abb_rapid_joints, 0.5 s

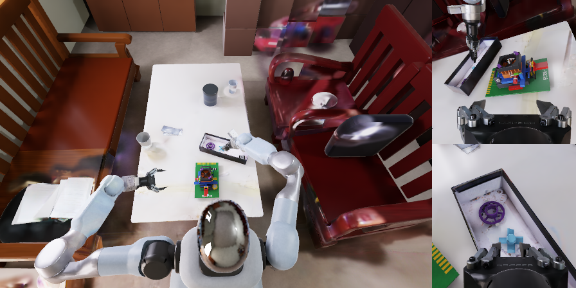R joints 30 72 -99 55 103 -25 -10, 714 -70 67, 40 34 -85, 67 -74 1, 32. L joints 98 -4 -51 -104 -34 -15 46, 423 272 211, 36 -72 -60, -91 -12 -40, 87. Camera -90 32 1383, 53 -3 -85, -3 -100 2
T_ROB_R: MoveAbsJ [30.4,71.6,-99.1,54.7,102.6,-25.0,-10.4], vmax, fine, tool0;
T_ROB_R: g_MoveTo 31.9;
T_ROB_L: MoveAbsJ [98.0,-4.2,-50.7,-103.8,-34.2,-14.8,45.9], vmax, fine, tool0;
T_ROB_L: g_MoveTo 86.6;

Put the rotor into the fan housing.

T_ROB_R: MoveAbsJ [26.3,75.8,-99.3,46.7,102.0,-24.4,-12.8], vmax, fine, tool0;
T_ROB_R: g_MoveTo 32.7;
T_ROB_L: g_MoveTo 86.7;
